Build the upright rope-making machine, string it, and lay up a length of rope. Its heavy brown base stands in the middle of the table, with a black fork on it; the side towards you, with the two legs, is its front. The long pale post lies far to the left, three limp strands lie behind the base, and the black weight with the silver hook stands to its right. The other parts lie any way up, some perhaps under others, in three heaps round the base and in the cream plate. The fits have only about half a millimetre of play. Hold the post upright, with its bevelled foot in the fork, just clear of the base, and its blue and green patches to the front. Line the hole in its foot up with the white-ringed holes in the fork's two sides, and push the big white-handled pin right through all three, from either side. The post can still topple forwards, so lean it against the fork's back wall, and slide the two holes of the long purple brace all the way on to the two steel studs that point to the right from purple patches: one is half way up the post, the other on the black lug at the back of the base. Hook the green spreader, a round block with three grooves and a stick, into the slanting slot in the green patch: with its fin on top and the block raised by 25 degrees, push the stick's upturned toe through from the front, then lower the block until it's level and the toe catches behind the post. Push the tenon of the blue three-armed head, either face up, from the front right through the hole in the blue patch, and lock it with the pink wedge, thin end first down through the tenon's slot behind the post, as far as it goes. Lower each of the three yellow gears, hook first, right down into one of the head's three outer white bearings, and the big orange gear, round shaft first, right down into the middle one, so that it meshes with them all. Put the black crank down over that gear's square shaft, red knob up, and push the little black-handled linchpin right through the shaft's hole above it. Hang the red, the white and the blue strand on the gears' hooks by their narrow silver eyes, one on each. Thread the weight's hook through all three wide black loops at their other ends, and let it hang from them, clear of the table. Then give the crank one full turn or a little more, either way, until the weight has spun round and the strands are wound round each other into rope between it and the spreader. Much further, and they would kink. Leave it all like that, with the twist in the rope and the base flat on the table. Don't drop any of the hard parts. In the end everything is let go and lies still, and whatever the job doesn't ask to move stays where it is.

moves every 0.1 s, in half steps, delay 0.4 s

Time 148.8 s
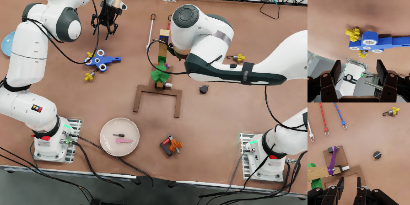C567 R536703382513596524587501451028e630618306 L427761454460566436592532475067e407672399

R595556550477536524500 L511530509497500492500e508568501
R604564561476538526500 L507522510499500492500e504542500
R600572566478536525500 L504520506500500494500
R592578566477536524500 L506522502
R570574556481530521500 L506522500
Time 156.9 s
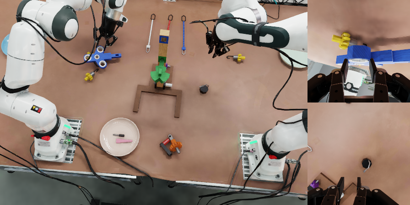C567 R571728407497600493556496417028e633618315 L426767444460571442591528471042e406658394

L495484484
L495484486
L497488488
L498494494
hold
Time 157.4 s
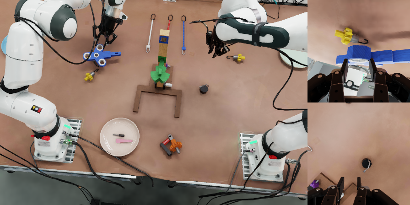C567 R571728407497600493556496417028e633618315 L425765444460571442591528471042e406656393

L502506500
L504508502
L506508504
L506506504
L504506506
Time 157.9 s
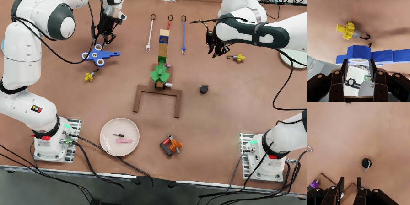C567 R571728407497600493556496417028e633618315 L424762442459571442591528470042e405654391

L504504504
L502504504
L502504502
L500504502
L500504502
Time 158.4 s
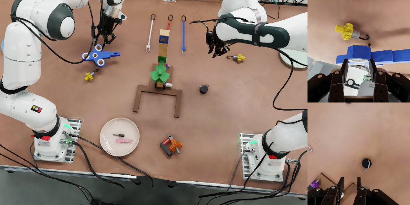C567 R571728407497600493556496417028e633618315 L425763442460571442592527470042e405654392

L500504502
L500504502
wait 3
L500498504
L500498504
L500498504
hold
hold
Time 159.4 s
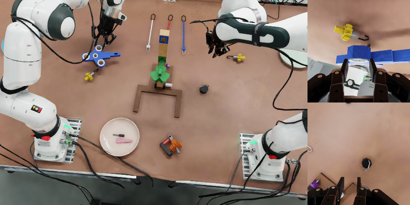C567 R571728407497600493556496417028e633618315 L425764442460571442592527471042e405654392

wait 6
R483480491502484496500 L509480481
R467460480503470492500 L516460465
R448436469505448486500 L530428436
R436418464507432484500 L540400413
R434412464509422481500 L547378391
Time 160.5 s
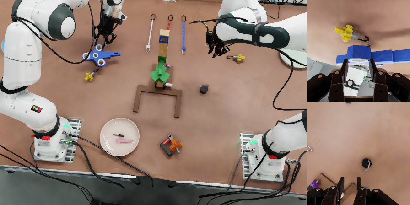C567 R571728406497600493556496417028e633618315 L425764443460571442592527471042e405654391

R436414468509418481500 L546370379506500504490
R442420470507418480500 L542372373506498504490
R444424472507418480500 L538378371506498504490
R444426474507418480500 L538384371504490504490
R444428476507416480500 L540390373504484502490
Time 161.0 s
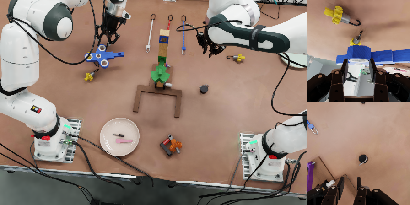C567 R562716399507600497579492440028e633618312 L433752434461571441592525469042e406648386

R444430476507416480500 L542396375502474500490
R442430476507416478500 L544398377502464496490
R442430474507416478500 L546400379502456494490
R438430474505418478500 L546402381500450494490
R436430474505418478500 L545406383500446494490
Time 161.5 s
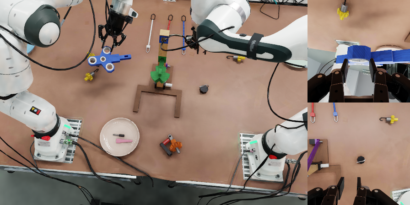C567 R551700391519598510598482490028e631618310 L446728412465571439594523474042e403633370

R434430474505418478500 L543412387499444492490
R430430474505416478500 L541420393499442492490
R426430473505416478500 L544428399501440492490
R420426471504416476500 L546436405501438492490
R414422469504418476500 L546442407501438492490
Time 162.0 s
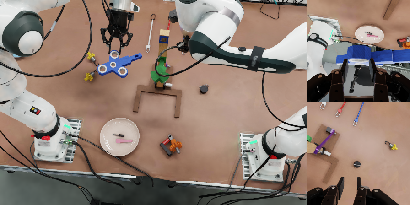C567 R542687384522595524590471532028e630618308 L458711395486570430599517497042e398624357

R414428473503426478500 L548446411501438492490
R414436477503436482500 L548450413499436492490
R435462492501458486500 L552452412499436492490
R454486503499474490500 L556454412499436492490
R469502512497486492500 L564456412500436494490
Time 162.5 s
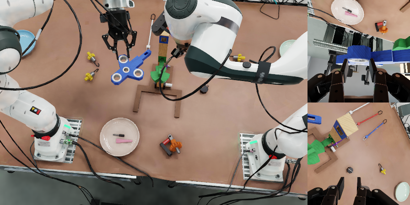C567 R530670375518590540556457571028e629618307 L472694377519567428594509532042e388618337

R477508516498490494500 L569458413500436494490
R479508513498492494500 L563466428502444496490
R481506511498492496500 L557476446502450496490
R483506509498494496500 L533492490502464500490
R486504507 L518504527500474502490
